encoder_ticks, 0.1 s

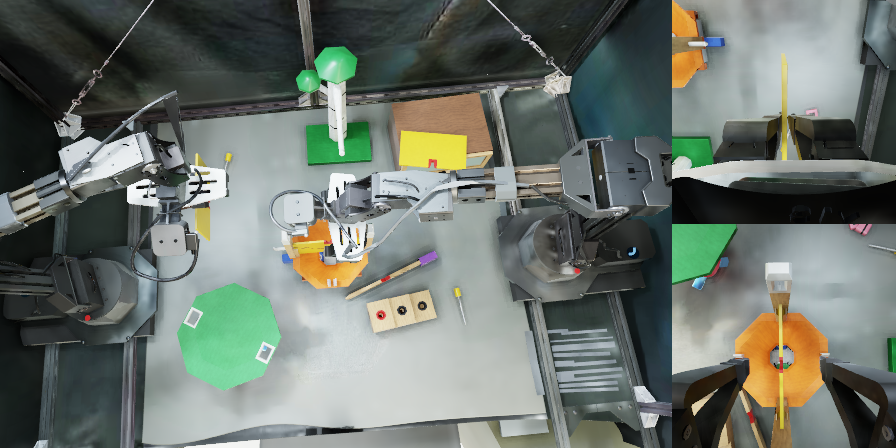R joints -7 6 7 2 53 -5, 47 -3 184, 2 41 -91, 100 -2 1, 61. L joints 19 -15 14 1 92 110, 106 214 254, 1 2 -100, 1 100 2, 4. Camera -184 -12 1019, 28 -1 -96, -9 -100 -1
1967,2111,2122,2068,2648,1986,61,2269,1874,2202,2060,3099,3294,4

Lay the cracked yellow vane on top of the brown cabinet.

1970,2129,2138,2070,2611,1988,62,2269,1874,2202,2060,3099,3294,0
